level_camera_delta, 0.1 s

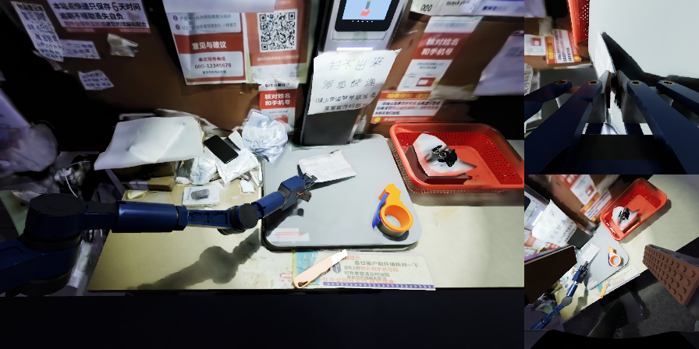R 507 221 230, 0 82 57, 78 36 -51, 75. L 172 684 495, 63 43 64, -30 90 -31, 6. Base. Head 0 53. Camera 760, 0 80 60, 100 0 0

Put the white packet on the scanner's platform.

R500500500500500500500 L500502500499500501494 B500500500
